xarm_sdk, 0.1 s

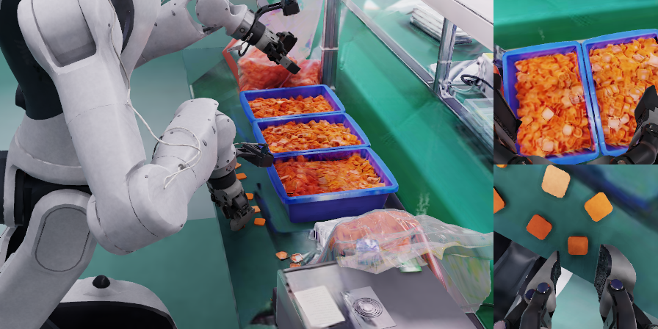R 256 -104 24, 25 16 -96, 55 -84 0, 37. L 460 262 214, 81 -7 -58, -11 -99 -3, 121. Camera 107 -1176 787, 14 85 -51, 99 -16 0
right.set_servo_cartesian([255.6, -103.6, 24.4, 179.8, -17.2, 33.2])
right.set_gripper_position(264)
left.set_servo_cartesian([459.9, 261.6, 214.4, -177.3, -54.8, -8.5])
left.set_gripper_position(850)

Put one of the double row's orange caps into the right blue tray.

right.set_servo_cartesian([257.3, -100.8, 19.6, 179.8, -17.5, 33.3])
right.set_gripper_position(263)
